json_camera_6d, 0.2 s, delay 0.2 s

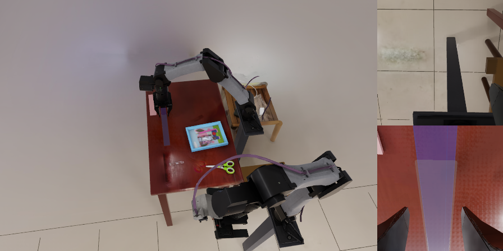R -130 -61 1302, -3 57 82, 99 -10 11, 40. L 112 283 752, -43 58 70, -14 -80 58, 86. Camera 1076, 0 -57 -82
{"right": {"position": [-0.130, -0.061, 1.302], "rotation": [-0.140, -0.819, 0.557, 0.990, -0.098, 0.105], "gripper": 0.040}, "left": {"position": [0.112, 0.283, 0.752], "rotation": [-0.894, -0.150, -0.423, -0.140, -0.802, 0.581], "gripper": 0.086}}

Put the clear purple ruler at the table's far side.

{"right": {"position": [-0.115, -0.064, 1.293], "rotation": [-0.129, -0.821, 0.556, 0.992, -0.116, 0.060], "gripper": 0.087}, "left": {"position": [0.112, 0.283, 0.752], "rotation": [-0.894, -0.150, -0.422, -0.140, -0.801, 0.582], "gripper": 0.087}}
